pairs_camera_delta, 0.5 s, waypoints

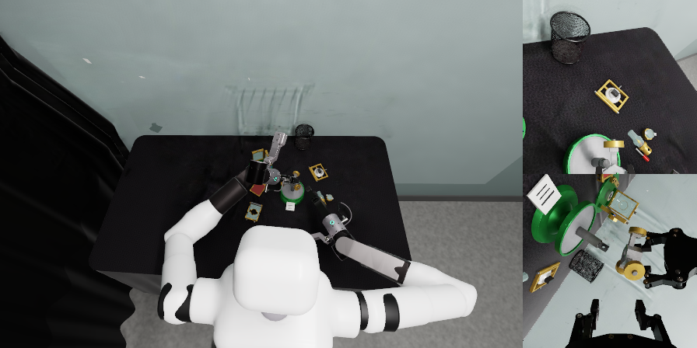R 195 72 1214, -36 -65 67, -55 -43 -71, 44. L 118 21 1250, 53 7 84, 82 22 -54, 30. Camera 1249, 0 -50 -87

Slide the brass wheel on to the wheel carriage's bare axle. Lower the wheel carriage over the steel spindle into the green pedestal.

R: position x=+27 y=-5 z=+13 rotation rx=-23.4 ry=-12.6 rz=+11.6 grip=+1 | L: position x=+16 y=-1 z=+15 rotation rx=+11.6 ry=-4.9 rz=+23.4 grip=-30
